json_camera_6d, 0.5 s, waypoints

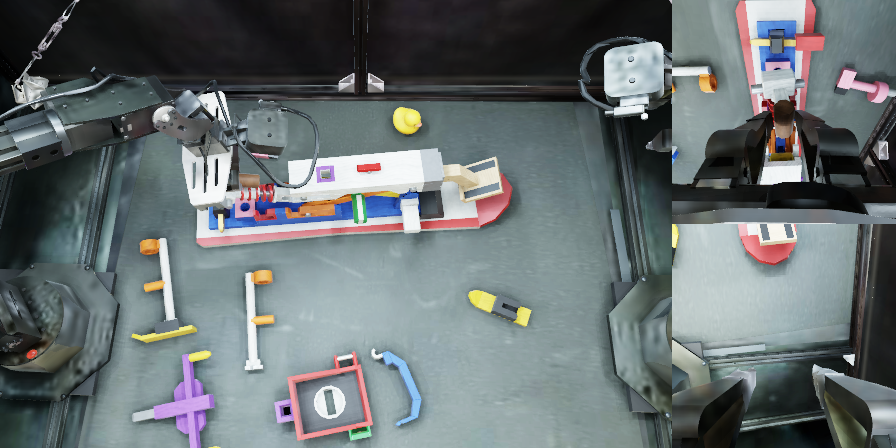R 358 -112 628, -5 16 99, 4 -99 16, 39. L -144 -66 793, 25 29 92, -6 -95 31, 19. Camera 849, -4 -35 -94
{"right": {"position": [0.358, -0.112, 0.628], "rotation": [-0.998, -0.051, -0.042, 0.044, -0.986, 0.159], "gripper": 0.039}, "left": {"position": [-0.144, -0.066, 0.793], "rotation": [-0.966, 0.132, 0.223, -0.057, -0.948, 0.313], "gripper": 0.019}}

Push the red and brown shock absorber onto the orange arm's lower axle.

{"right": {"position": [0.358, -0.112, 0.628], "rotation": [-0.998, -0.051, -0.043, 0.043, -0.986, 0.159], "gripper": 0.039}, "left": {"position": [-0.139, -0.059, 0.806], "rotation": [-0.969, 0.138, 0.204, -0.066, -0.943, 0.326], "gripper": 0.000}}
